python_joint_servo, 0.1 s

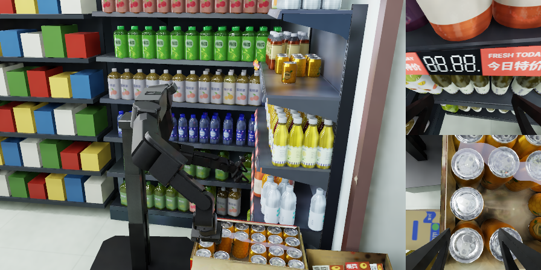R joints -80 79 117 -64 6 53 -46, 390 -567 -492, 6 46 -88, 99 -11 1, 62. L joints 8 -8 -2 69 -2 1 -18, 615 276 -644, 85 9 -51, 0 -98 -18, 99. Torso joints 55. Base. Camera 403 -1657 324, -3 94 -34, 100 3 0
right.servo_j([-1.395, 1.381, 2.050, -1.119, 0.104, 0.931, -0.808])
right.gripper.move(0.062)
left.servo_j([0.137, -0.143, -0.030, 1.204, -0.028, 0.019, -0.316])
left.gripper.move(0.099)
torso.move(0.055)
base.move(0.000, 0.000, 0.000)

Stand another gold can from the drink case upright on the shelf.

right.servo_j([-1.383, 1.378, 2.050, -1.114, 0.103, 0.912, -0.808])
right.gripper.move(0.063)
